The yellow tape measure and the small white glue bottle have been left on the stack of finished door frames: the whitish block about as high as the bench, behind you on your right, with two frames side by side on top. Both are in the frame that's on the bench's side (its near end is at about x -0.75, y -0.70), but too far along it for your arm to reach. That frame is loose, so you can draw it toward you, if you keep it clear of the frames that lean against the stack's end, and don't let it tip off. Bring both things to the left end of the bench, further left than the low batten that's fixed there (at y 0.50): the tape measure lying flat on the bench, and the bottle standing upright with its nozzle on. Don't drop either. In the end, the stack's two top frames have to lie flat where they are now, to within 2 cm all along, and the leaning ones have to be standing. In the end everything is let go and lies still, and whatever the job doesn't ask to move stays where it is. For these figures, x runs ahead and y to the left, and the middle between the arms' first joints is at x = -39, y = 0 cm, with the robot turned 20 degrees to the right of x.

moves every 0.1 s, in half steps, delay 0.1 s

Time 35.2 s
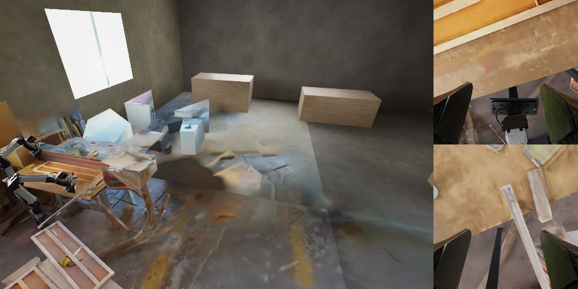C530 R134867664541577549576500435087 L017817741531590530579494439087

R527500426504510500500
R517500446504506500500
R512500450504504500500
R514500445506506499500
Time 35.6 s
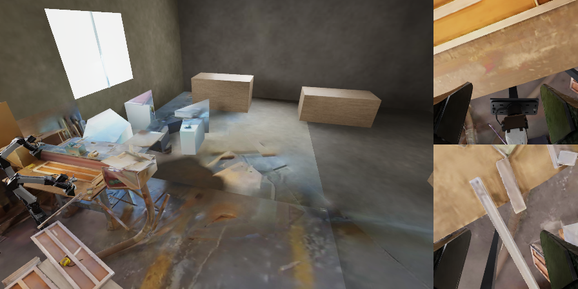C530 R140867654546577545570500428087 L017817741531590530579494439087

R526500428508512498500
R516498449507506497500
R514496454506506495500
R519496451508508494500
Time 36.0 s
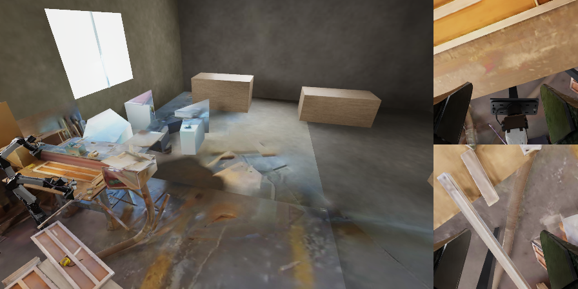C530 R145868643550577540562501421087 L017817741531590530579494439087

R529494435509514491500
R522494452507508492500
R521498455507506492500
R523500450507508492500
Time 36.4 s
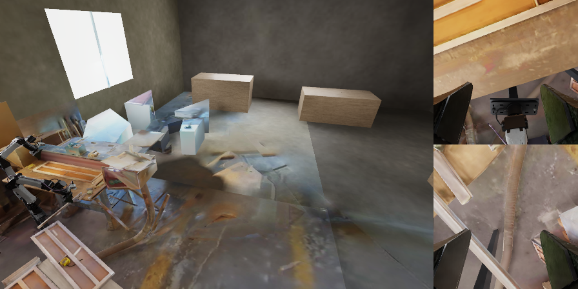C530 R150868634556575536553501415087 L017817741531590530579494439087

R531502435507514492500
R523506454506510493500
R522508457506508495500
R527506450507512492500
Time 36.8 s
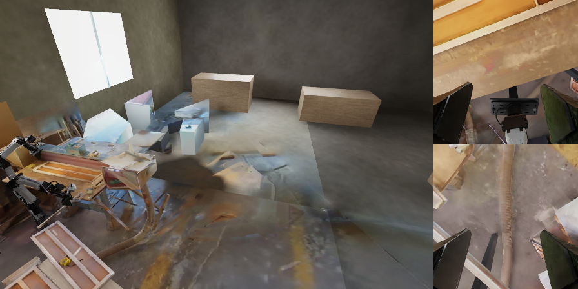C530 R155868624562573530543501410087 L017817741531590530579494439087

R534508431507518492500
R526504452506510493500
R527500454505510491500
R533494447506512489500
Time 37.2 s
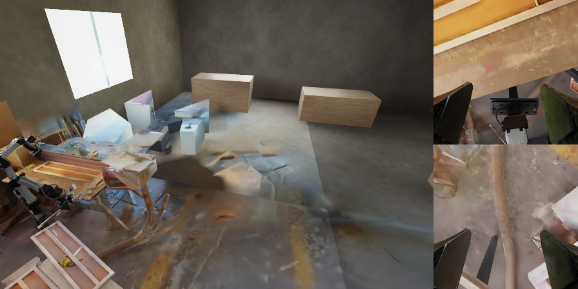C530 R158870613565572523532502405087 L017817741531590530579494439087

R542494430505518487500
R537490447505512487500
R541484450504512485500 L524514489500504500500
R546480443503514483500 L548528475502508499500
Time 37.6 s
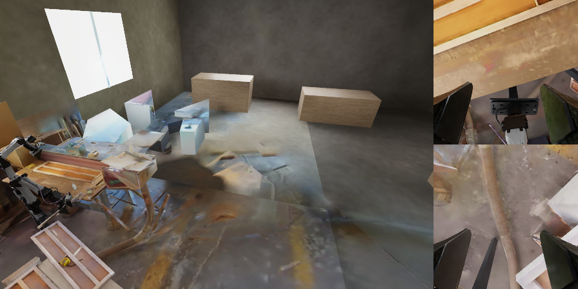C530 R162872604568571517521502402087 L017817740530590530579494439087

R551482425503520483500 L566540467502510499500
R541484446504516485500 L550522479507504497500
R540482444504516485500 L547514487513502494500
R541482437502520486500 L553518486512504492500
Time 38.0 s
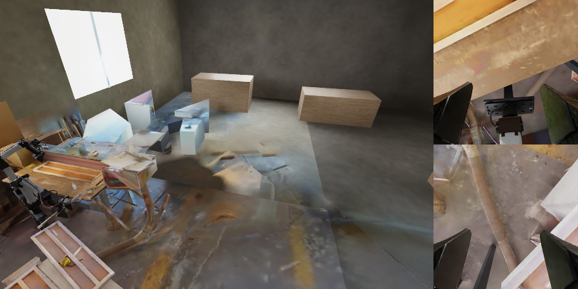C530 R167872594572569509511502401087 L027824734532592525574492433087

R548484418502526486500 L567528478510508493500
R539486438502520486500 L553518486510506493500
R538486436500520487500 L553518491512506492500
R539486429500522487500 L558520486512508492500
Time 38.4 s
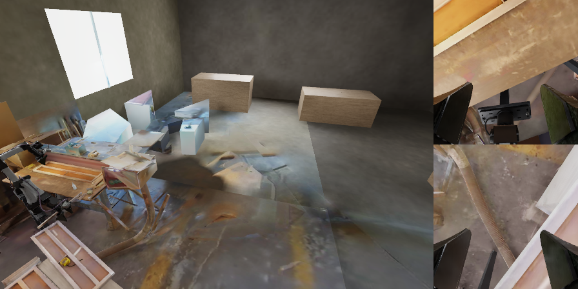C530 R171873584574567502500503400087 L036830729534591523568493427087

R544486411498526486500 L569528479512512492500
R536486430499520487500 L553518486510508493500
R534486431499520487500 L555518490511508490500
R538486425499522487500 L560522487511510490500
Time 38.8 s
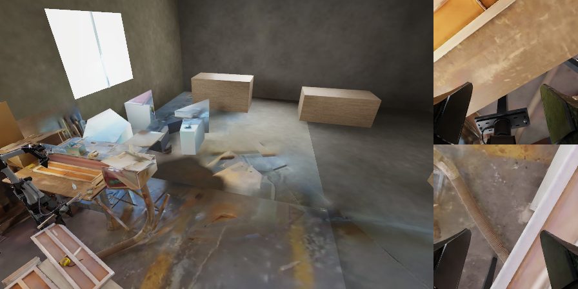C530 R176873574576565493489503401087 L044834725537590522561493421087

R544488409498526486500 L571532478509516491500
R534488427497522488500 L558522486507512492500
R532488427497522488500 L560526492507510492500
R534486422497522488500 L567536488506512495500
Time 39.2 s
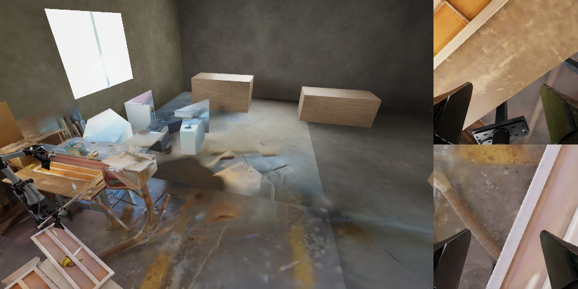C530 R181874563576563484477503403087 L053838720542588520553494416087

R542488405496526486500 L579548476506518495500
R531490424497520488500 L563538484505512496500
R530492427498520490500 L563534488506512493500
R532490421498522490500 L569532488507514492500
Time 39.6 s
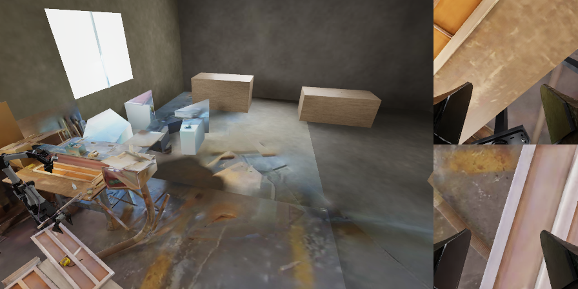C530 R185875553575561475467503406087 L062844715545588517545494411087

R537490405495524489500 L580542478507518492500
R524494425496520491500 L564538481505514496500
R523496425496520491500 L563536484506514493500
R528496423496520491500 L568536484506516493500
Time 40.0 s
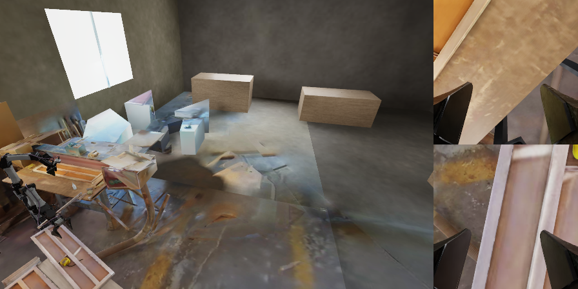C530 R190875542574559467458502409087 L071849710548587513537494407087

R536494406496522491500 L579544476506520493500
R524494425497518493500 L563538479505518496500
R520496424497518495500 L566536480506518493500
R519502423499518494500 L571530478507518490500
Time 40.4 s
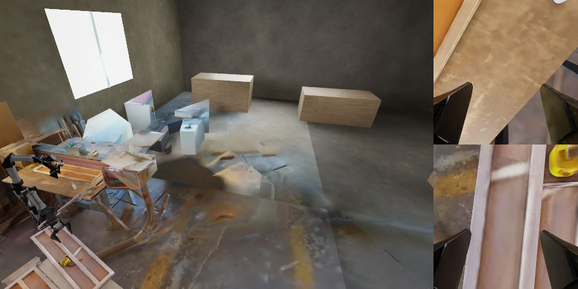C530 R195874530573555459450501413087 L079855707549587510529495404087

R527506410500520496500 L583538470507522490500
R510514431502516499500 L569532477506518493500
R508518432503516501500 L572524480505516491500
R510518431503516501500 L583516479505514487500
